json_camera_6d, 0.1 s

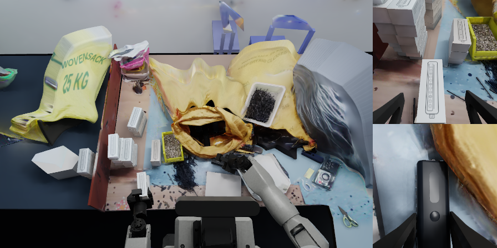R 216 231 1419, -41 14 90, 32 -90 29, 38. L -225 332 1210, -12 -54 83, 99 -13 5, 72. Camera 1388, -1 -47 -88
{"right": {"position": [0.216, 0.231, 1.419], "rotation": [-0.852, -0.412, -0.323, 0.325, -0.900, 0.291], "gripper": 0.038}, "left": {"position": [-0.225, 0.332, 1.210], "rotation": [-0.079, -0.829, -0.554, 0.990, -0.130, 0.054], "gripper": 0.072}}

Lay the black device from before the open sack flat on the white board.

{"right": {"position": [0.216, 0.231, 1.419], "rotation": [-0.852, -0.412, -0.323, 0.325, -0.900, 0.291], "gripper": 0.031}, "left": {"position": [-0.224, 0.332, 1.210], "rotation": [-0.080, -0.829, -0.554, 0.990, -0.131, 0.053], "gripper": 0.073}}
